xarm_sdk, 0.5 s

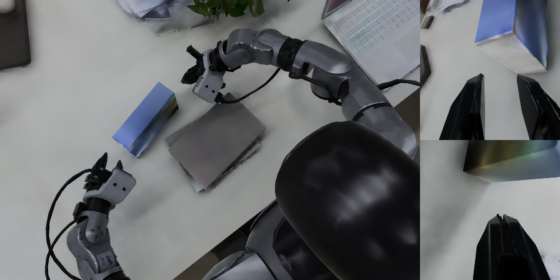R 389 -23 65, 35 63 -70, 63 40 67, 0. L 320 217 86, 69 -56 -45, -70 -37 -62, 29. Camera 90 121 771, 20 -14 -97, -59 -81 0
right.set_servo_cartesian([388.7, -23.4, 65.1, 136.2, -14.6, 136.2])
right.set_gripper_position(0)
left.set_servo_cartesian([320.2, 217.0, 86.0, -126.0, -40.4, -103.9])
left.set_gripper_position(312)

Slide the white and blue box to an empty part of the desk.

right.set_servo_cartesian([388.3, -34.5, 89.6, 152.1, -27.2, 119.5])
left.set_servo_cartesian([320.6, 210.3, 110.4, -171.5, -57.4, -77.3])
left.set_gripper_position(777)
